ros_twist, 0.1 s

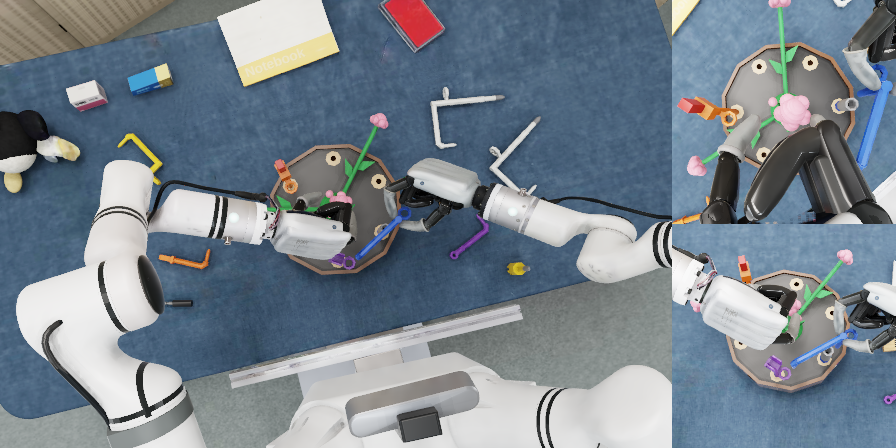R 287 -78 195, -48 84 -26, 87 50 -2, 10, tips -19 104 110, -36 115 135, -30 83 79, -44 83 63, -60 81 54. L 331 21 220, 34 -25 -91, -69 -72 -6, 47, tips 20 92 128, 41 132 142, 32 81 77, 43 81 61, 56 86 48. Camera 225 42 1008, 10 -2 -99, -24 -97 0

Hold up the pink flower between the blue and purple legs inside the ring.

right_twist: {linear: {x: 0.000, y: 0.019, z: -0.004}, angular: {x: 0.00, y: 0.00, z: 0.00}}
right_gripper: {position: 0.000}
right_thumb: {thumb_x: 0.000, thumb_y: 0.000, thumb_z: 0.000}
right_index: {index_x: 0.000, index_y: 0.000, index_z: 0.000}
right_middle: {middle_x: 0.000, middle_y: 0.000, middle_z: 0.000}
right_ring: {ring_x: 0.000, ring_y: 0.000, ring_z: 0.000}
right_little: {little_x: 0.000, little_y: 0.000, little_z: 0.000}
left_twist: {linear: {x: 0.000, y: 0.000, z: 0.000}, angular: {x: 0.00, y: 0.00, z: 0.00}}
left_gripper: {position: 0.053}
left_thumb: {thumb_x: 0.000, thumb_y: 0.000, thumb_z: 0.000}
left_index: {index_x: 0.000, index_y: 0.000, index_z: 0.000}
left_middle: {middle_x: 0.000, middle_y: 0.000, middle_z: 0.000}
left_ring: {ring_x: 0.000, ring_y: 0.000, ring_z: 0.000}
left_little: {little_x: 0.000, little_y: 0.000, little_z: 0.000}
